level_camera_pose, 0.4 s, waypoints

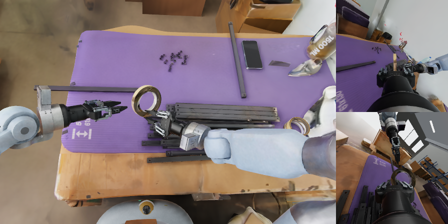R -16 722 299, -76 43 49, 13 -64 76, 23. L -101 662 305, 82 40 40, 57 -57 -59, 46. Camera 863, 8 91 40, 100 -9 0
R496680325424543549513436576023 L475665326582540540557443441046

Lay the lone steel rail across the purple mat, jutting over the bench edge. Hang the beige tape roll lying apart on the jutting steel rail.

R495680324424542549513436576013 L476665325582540542558443442046
